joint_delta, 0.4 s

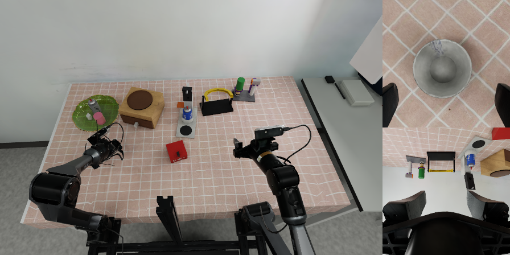R joints 8 35 -49 1 51 0, 205 -259 310, 82 12 -55, -15 99 0, 71. L joints -11 88 -40 39 35 -85, 300 320 65, 34 32 -88, 69 -73 0, 95. Camera -158 -44 950, 55 -3 -83, -6 -100 0

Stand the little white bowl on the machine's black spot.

R500500500500500500501 L508508502530504454501
